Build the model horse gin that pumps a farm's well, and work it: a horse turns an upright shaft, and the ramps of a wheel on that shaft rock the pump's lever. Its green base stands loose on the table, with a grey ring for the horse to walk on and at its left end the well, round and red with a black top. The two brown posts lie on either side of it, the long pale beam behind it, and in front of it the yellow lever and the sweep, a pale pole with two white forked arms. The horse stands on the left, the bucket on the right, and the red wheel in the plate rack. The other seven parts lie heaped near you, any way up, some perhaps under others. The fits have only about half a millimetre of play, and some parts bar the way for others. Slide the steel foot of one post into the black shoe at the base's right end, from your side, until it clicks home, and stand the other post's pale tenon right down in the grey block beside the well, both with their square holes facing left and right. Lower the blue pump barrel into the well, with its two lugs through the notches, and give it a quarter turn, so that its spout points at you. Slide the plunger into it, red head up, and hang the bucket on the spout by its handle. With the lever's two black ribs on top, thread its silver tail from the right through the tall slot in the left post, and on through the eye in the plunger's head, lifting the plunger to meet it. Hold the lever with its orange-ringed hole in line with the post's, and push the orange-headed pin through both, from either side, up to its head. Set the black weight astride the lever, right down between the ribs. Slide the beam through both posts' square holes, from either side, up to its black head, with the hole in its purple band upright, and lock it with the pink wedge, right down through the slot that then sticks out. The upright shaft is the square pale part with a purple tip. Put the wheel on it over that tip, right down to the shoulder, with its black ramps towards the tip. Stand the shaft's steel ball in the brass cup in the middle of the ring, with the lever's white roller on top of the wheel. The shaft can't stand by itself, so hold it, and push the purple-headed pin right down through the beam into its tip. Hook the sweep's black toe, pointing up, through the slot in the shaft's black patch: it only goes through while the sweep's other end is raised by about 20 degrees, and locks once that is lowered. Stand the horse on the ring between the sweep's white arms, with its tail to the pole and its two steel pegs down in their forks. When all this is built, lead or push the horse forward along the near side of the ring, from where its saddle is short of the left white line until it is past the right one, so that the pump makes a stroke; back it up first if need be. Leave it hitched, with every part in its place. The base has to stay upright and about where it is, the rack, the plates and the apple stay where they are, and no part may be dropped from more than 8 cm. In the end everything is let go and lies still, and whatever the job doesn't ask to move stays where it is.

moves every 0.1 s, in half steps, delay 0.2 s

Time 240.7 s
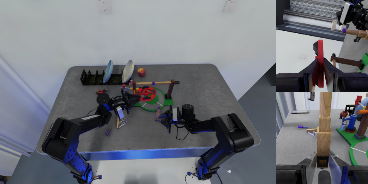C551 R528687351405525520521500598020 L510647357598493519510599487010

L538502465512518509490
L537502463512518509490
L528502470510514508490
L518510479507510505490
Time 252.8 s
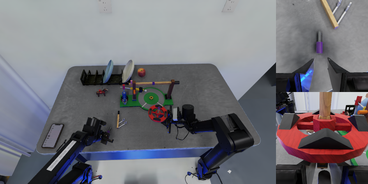C551 R528687351405525520521500598020 L453698330517590540593499463025

L502494505
L500494504
L501496503
L502496501
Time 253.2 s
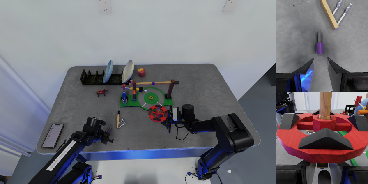C551 R528687351405525520521500598020 L453697330517589541593499463025

L502498501
hold
hold
hold
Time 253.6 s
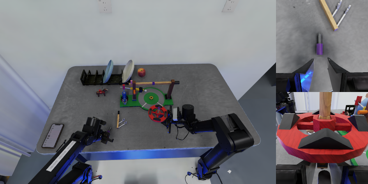C551 R528687351405525520521500598020 L454697330518589542593499463025

L503518510500500500505
L504532518502500501505
L503530514
L503522514
L501522513502502501500
L500524511
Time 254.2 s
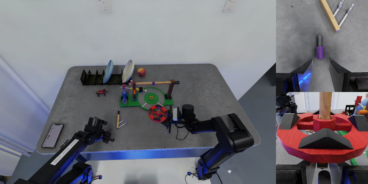C551 R528687351405525520521500598020 L454701333518589543593499463029

L501520509
L502514507
L502514505
L503516503
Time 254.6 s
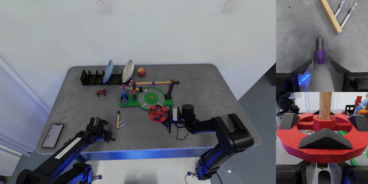C551 R528687351405525520521500598020 L455705335518588543592500462029

L501518503
L500516504
L499510502
L500506500
